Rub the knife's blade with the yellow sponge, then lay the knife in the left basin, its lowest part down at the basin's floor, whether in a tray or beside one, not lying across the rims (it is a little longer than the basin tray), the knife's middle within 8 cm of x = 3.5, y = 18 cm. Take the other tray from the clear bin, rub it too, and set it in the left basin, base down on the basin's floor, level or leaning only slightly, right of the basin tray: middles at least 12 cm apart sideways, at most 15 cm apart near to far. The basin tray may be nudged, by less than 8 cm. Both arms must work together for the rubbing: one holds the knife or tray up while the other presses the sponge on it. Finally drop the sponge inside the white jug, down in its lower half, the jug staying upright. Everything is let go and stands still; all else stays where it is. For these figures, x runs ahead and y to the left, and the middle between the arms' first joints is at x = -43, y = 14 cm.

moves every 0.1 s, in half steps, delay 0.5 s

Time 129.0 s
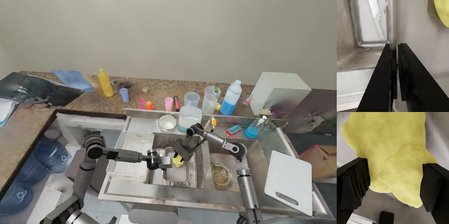C546 R523754372481597488567504426046e590659340 L499752356521597512598479494004e428638328

R505426510 L515582535
R508414521506498500490 L514596533
R514414531512496497490 L510602523
R524430554526490494490 L513602513
R532446578538484493490 L514604503
R538454583541482491490 L514604497
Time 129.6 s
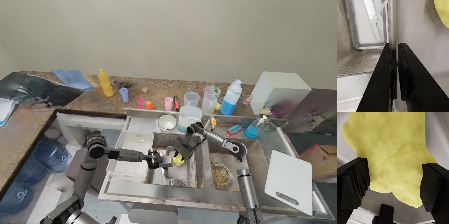C546 R524750373482598487568503427046e590658339 L502755359524596513597477492004e430641329

R540458583541482491490 L514604495500500502498
R540458583541482491490 L516602493
R540458585543482489490 L518600493
R540458583543482489490 L518598493502498500498
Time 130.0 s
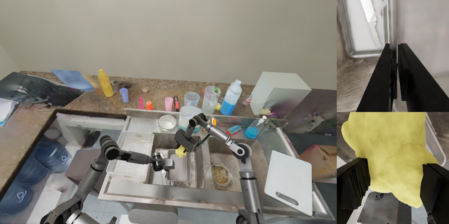C546 R527733382485599500573511432046e590651335 L505777364523596513597478493004e440655334

R540460583543482491490 L517598491
R542460583541482491490 L520596493
R542460583541482489490 L521596490
R540460585543482489490 L519594491
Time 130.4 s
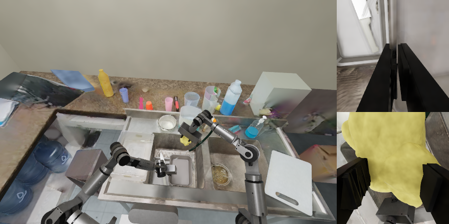C546 R536724401490595531583525450046e594644331 L510798364523596514597478492004e449672334

R542460583541482491490 L517594489500500500498
R535472588533486491490 L509578489
R527482594528490494490 L504558494
R517498595516494497490 L498546494
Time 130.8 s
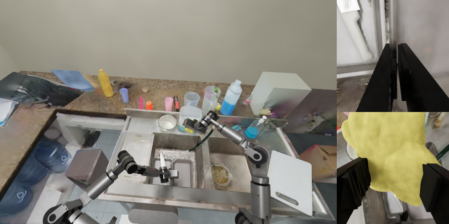C546 R544715420490580559591531473046e601641327 L516818363524596515597477493004e455691332

R507512594506498498490 L496540494
R503520596 L496524494498498500527e484532501
R495522593 L498508496500498500527e487512509
R500512554 L501504492498498500508
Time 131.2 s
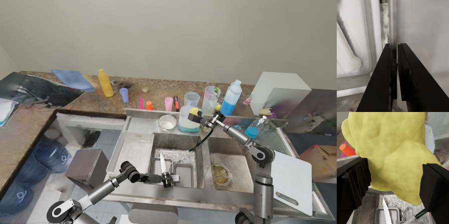C546 R553707440486560579595530493046e605642328 L519835362524596515597477492004e456712329

R503506512 L498502498
hold
hold
hold
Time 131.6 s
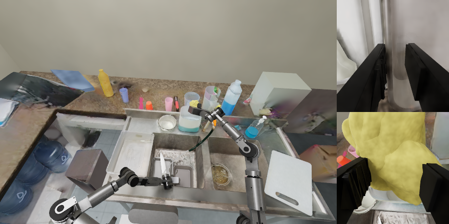C546 R554707461486555582596528498046e600655337 L519841361524596515597477491026e454721327

hold
R500520504 L494480496
R501542508 L489460493
R501552510 L488450497
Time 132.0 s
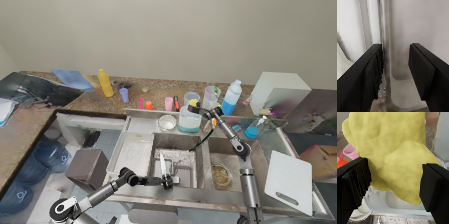C546 R554710465486556581596528497046e597661341 L520841361524596516597477491030e453720328

R501554508 L488446501
R500532504500500500527 L488438505
R500510500500500500527 L488430507
R500500500500500500515 L489424511
L489422511
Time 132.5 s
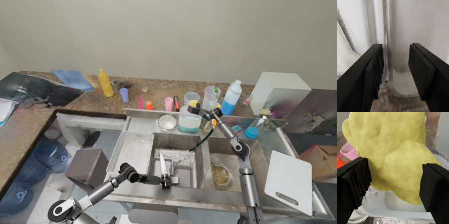C546 R554715466486556582596528497046e596663342 L518836359524596515597477492030e454712330

L489420511e477426518
L489422511e471432518
R505480480 L489422511
R507462459 L491422511
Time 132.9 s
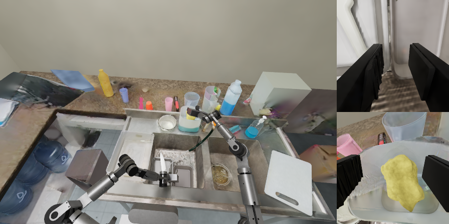C546 R554721467486556582596528497073e596666343 L514823360523596515597478492030e455695333

R503452454 L491424511
R511444457 L489424511
R509448455 L494456506
R507448453 L500486502
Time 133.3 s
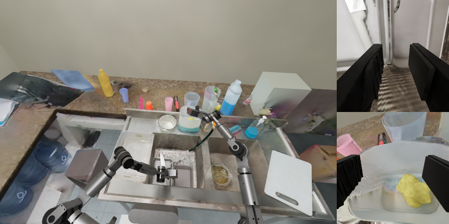C546 R554720466486556581596528497073e597665342 L512807362523596515597478492030e450680336

R502472474 L500498502
R502490496
hold
hold
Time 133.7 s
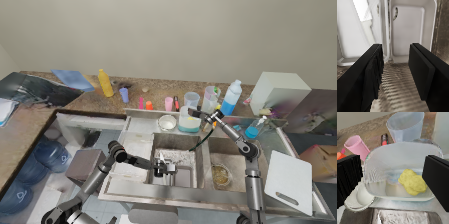C546 R555711456485556581596528498073e602654336 L509791365524596516597477492030e445668338

hold
hold
hold
hold
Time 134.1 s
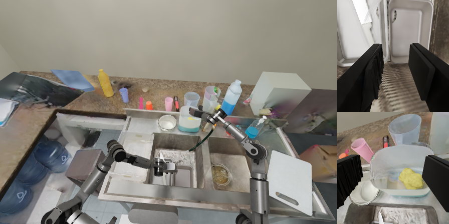C546 R555705452485556582596528498073e605648332 L509790365524596516597477492030e444667338

hold
hold
hold
hold
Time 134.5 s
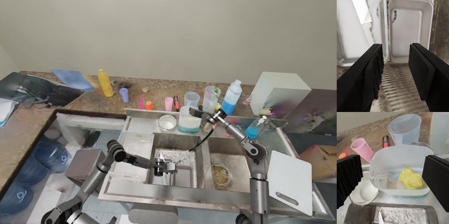C546 R555705452485556582596528498073e605648332 L509790365524596516597477492030e444667338

hold
hold
hold
hold
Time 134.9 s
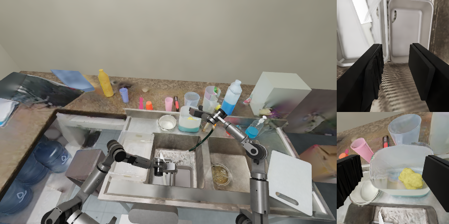C546 R555705452485556582596528498073e605648332 L509790365524596516597477492030e444667338

done
